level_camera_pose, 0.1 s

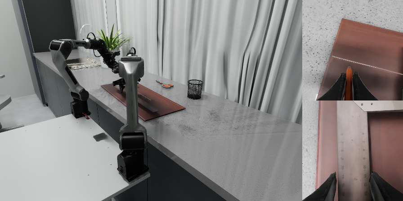R -158 383 1064, -28 88 40, 82 1 57, 37. L -232 319 1278, 42 79 45, 72 0 -69, 7. Camera 430, 0 39 92, 100 0 0
R461596516472588540582501557037 L442580570542579545572500431007

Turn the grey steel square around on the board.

R474598510485588545595501530000 L442580570542579544572500431000
